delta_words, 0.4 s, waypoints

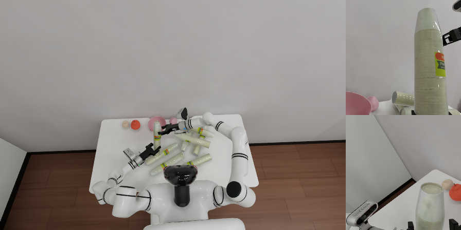R -88 1091 557, -87 49 5, 30 44 85, 60. L -133 1220 503, 73 9 68, 67 -29 -69, 47. Camera 1406, -1 85 52, 100 2 0

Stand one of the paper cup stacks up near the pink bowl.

R left 29 down 18 away 2 tipaway 0 L right 0 tipaway 0 close 7
